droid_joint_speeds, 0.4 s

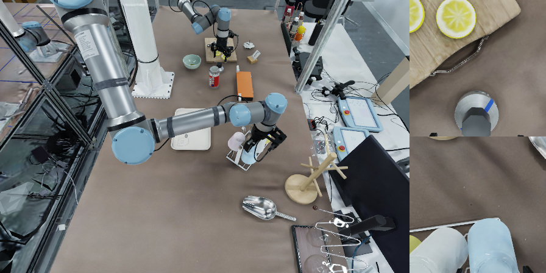R joints 73 -70 85 -93 136 -298, 606 -588 167, -9 5 -99, -67 -74 3, 70. L joints -37 -120 -99 -94 -118 236, 448 190 94, -2 -6 -100, 86 -50 1, 87. Camera 413 -1138 1000, -3 58 -81, 100 6 0

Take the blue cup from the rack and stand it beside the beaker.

[0.00, 0.00, 0.00, 0.00, 0.00, -0.01, 0.20, 0.00, 0.00, 0.00, 0.00, 0.00, 0.00, 0.00]
